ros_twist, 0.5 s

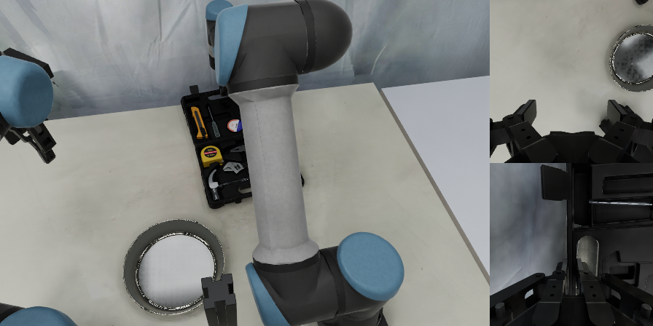R 731 -160 40, 5 0 -100, -100 -4 -5, 9. L 328 272 336, -3 1 -100, -68 -73 1, 85. Camera -200 -3 883, 59 -15 -80, -23 -97 1

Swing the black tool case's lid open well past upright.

right_twist: {linear: {x: 0.000, y: 0.000, z: 0.002}, angular: {x: 0.01, y: 0.00, z: 0.00}}
right_gripper: {position: 0.026}
left_twist: {linear: {x: 0.000, y: 0.000, z: 0.000}, angular: {x: 0.00, y: 0.00, z: 0.00}}
left_gripper: {position: 0.085}
